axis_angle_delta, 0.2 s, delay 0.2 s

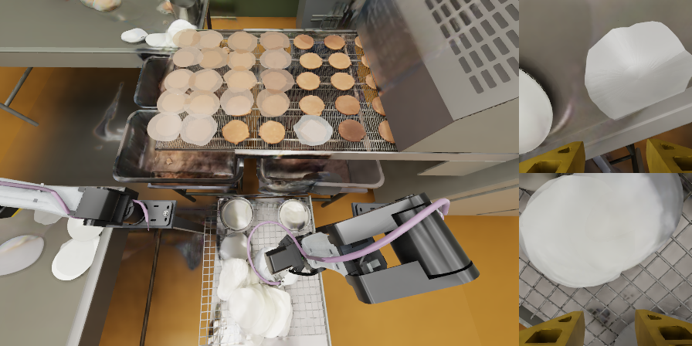R -117 -83 211, -14 12 -98, 70 72 -1, 28. L 22 808 337, -1 0 -100, 41 91 -1, 35. Camera -78 11 926, 36 1 -93, 1 -100 0

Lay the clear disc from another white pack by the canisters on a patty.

right position: 0.0 1.2 -2.5
left position: 0.0 -0.9 -2.9; rotation: 0.68 0.61 -0.41 0.3; gripper: 3.4
